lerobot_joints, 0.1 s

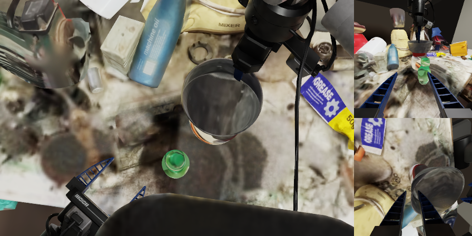R joints -78 -32 62 -57 -86 87 65, 427 -84 172, -18 8 -98, -89 41 20, 31. L joints 3 51 -82 -93 -121 66 -51, 191 116 122, 83 -55 -4, -55 -83 1, 81. Camera 130 5 928, 23 3 -97, 13 -99 0
{"right_j1.pos": -78.2, "right_j2.pos": -32.0, "right_j3.pos": 61.6, "right_j4.pos": -57.3, "right_j5.pos": -86.3, "right_j6.pos": 87.4, "right_j7.pos": 64.8, "right_grip.pos": 31, "left_j1.pos": 3.1, "left_j2.pos": 51.1, "left_j3.pos": -81.7, "left_j4.pos": -92.5, "left_j5.pos": -121.3, "left_j6.pos": 66.4, "left_j7.pos": -51.1, "left_grip.pos": 79}

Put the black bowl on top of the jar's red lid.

{"right_j1.pos": -80.2, "right_j2.pos": -33.4, "right_j3.pos": 60.6, "right_j4.pos": -58.0, "right_j5.pos": -87.5, "right_j6.pos": 89.9, "right_j7.pos": 65.2, "right_grip.pos": 31, "left_j1.pos": 3.1, "left_j2.pos": 51.1, "left_j3.pos": -81.7, "left_j4.pos": -92.5, "left_j5.pos": -121.3, "left_j6.pos": 66.4, "left_j7.pos": -51.1, "left_grip.pos": 80}
